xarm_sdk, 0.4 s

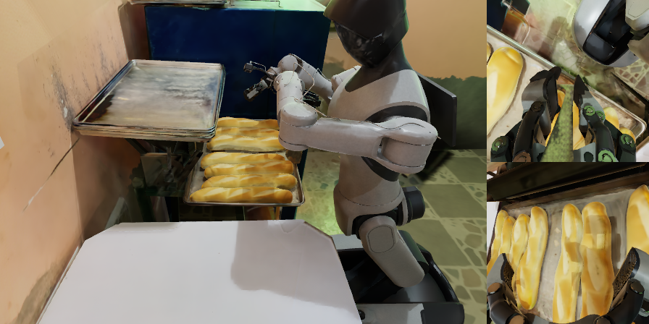R 410 -411 218, 80 31 -52, 8 -90 -42, 121. L 174 -213 146, -33 -21 -92, -55 83 0, 14. Camera 435 916 786, -1 -82 -57, -100 1 0
right.set_servo_cartesian([410.2, -411.2, 217.9, -141.0, -48.5, -25.8])
right.set_gripper_position(850)
left.set_servo_cartesian([174.3, -213.3, 146.1, 179.8, -23.3, -146.5])
left.set_gripper_position(97)

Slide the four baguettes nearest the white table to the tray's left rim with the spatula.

right.set_servo_cartesian([410.2, -411.3, 217.6, -141.1, -48.4, -25.8])
left.set_servo_cartesian([154.9, -168.6, 153.3, 179.8, -23.7, -146.8])
left.set_gripper_position(0)
